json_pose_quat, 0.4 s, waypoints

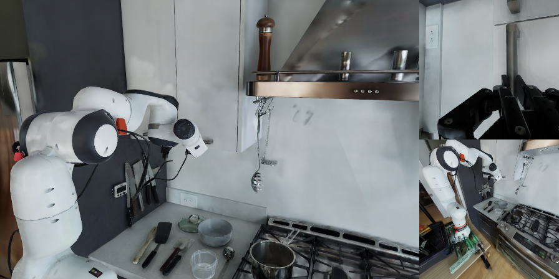R 703 127 536, 81 47 -35, 38 3 93, 15. Camera -279 -543 823, 84 49 -23, 51 -86 0
{"arm": {"position": [0.703, 0.127, 0.536], "rotation": [0.246, 0.466, 0.675, 0.517], "gripper": 0.015}}

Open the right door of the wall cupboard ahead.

{"arm": {"position": [0.679, 0.117, 0.535], "rotation": [0.233, 0.430, 0.701, 0.518], "gripper": 0.000}}
